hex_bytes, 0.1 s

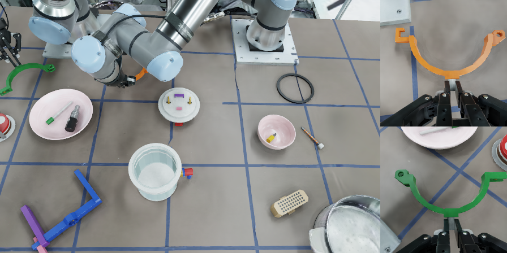R -565 745 669, 29 90 -32, -74 0 -67, 12. L -197 755 598, 4 90 43, 100 0 -10, 12. Camera 801, 5 86 50, 100 -5 0

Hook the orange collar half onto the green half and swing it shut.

800800800800800800FED7F6800803800800800FFF
